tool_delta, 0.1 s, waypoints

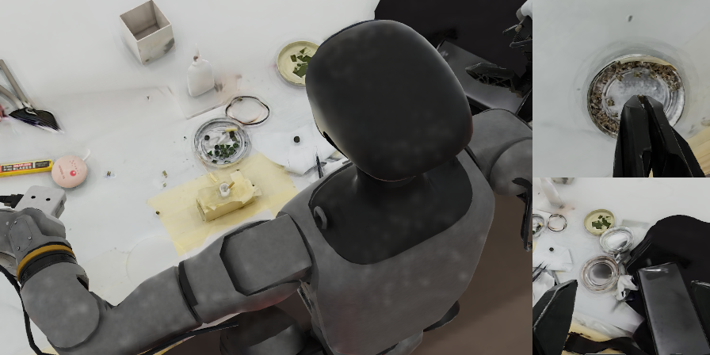R 294 876 619, -62 59 52, 67 6 74, 82. L -289 1033 375, 5 99 10, 98 -3 -19, 3. Camera 1068, 0 89 45, 100 0 0

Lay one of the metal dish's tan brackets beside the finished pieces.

R500500500 L518545495498500522497
